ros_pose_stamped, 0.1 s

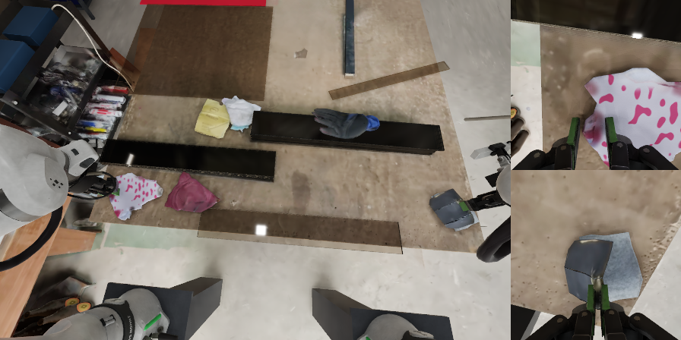R 352 -528 76, 0 0 -100, 35 -94 0, 9. L 329 493 23, 0 0 -100, 14 -99 0, 31. Camera 188 0 675, 35 7 -93, 8 -100 -4
right_pose: {position: {x: 0.3523, y: -0.5280, z: 0.0761}, orientation: {x: 0.984, y: 0.179, z: -0.002, w: 0.001}}
right_gripper: {position: 0.0088}
left_pose: {position: {x: 0.3291, y: 0.4929, z: 0.0232}, orientation: {x: 0.997, y: 0.071, z: 0.000, w: 0.002}}
left_gripper: {position: 0.0311}

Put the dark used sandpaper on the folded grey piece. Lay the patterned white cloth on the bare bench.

right_pose: {position: {x: 0.3613, y: -0.5464, z: 0.0571}, orientation: {x: 0.984, y: 0.181, z: 0.001, w: 0.000}}
right_gripper: {position: 0.0000}
left_pose: {position: {x: 0.3291, y: 0.4929, z: 0.0233}, orientation: {x: 0.997, y: 0.071, z: 0.001, w: 0.002}}
left_gripper: {position: 0.0300}
